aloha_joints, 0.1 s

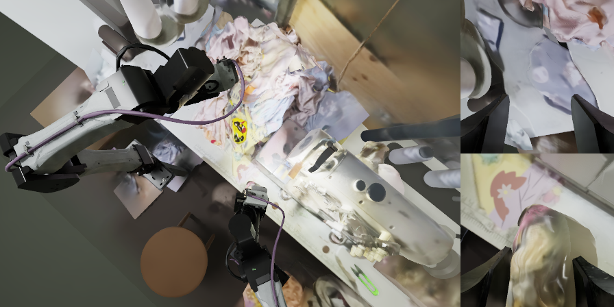R joints 64 50 21 -10 27 18, 169 -78 79, 71 42 -57, 54 -84 4, 43. L joints -20 71 80 -60 -26 24, 295 260 271, 68 22 -70, -35 -74 -57, 51. Camera 150 7 806, 11 8 -99, 65 -76 1
[-0.349, 1.247, 1.396, -1.047, -0.454, 0.427, 0.59, 1.125, 0.881, 0.358, -0.169, 0.472, 0.313, 0.50]

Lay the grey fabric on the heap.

[-0.291, 1.166, 1.263, -1.055, -0.405, 0.287, 0.60, 1.268, 1.202, 0.527, 0.017, 0.852, 0.526, 0.00]
